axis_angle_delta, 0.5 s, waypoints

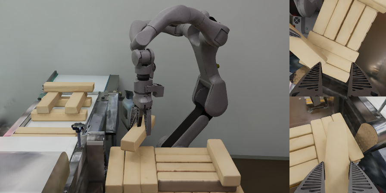R 468 223 143, 30 38 -87, 79 -61 0, 76. L 516 426 231, 0 0 -100, -9 100 0, 90. Camera 977 1682 876, -33 -88 -34, -94 35 0

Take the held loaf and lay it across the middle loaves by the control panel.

right position: 7.2 -16.0 10.6; rotation: 0.02 -0.01 -1.00 10.3; gripper: 7.1
left position: 0.0 0.0 0.0; rotation: 0.10 0.60 0.80 0.1; gripper: 8.9
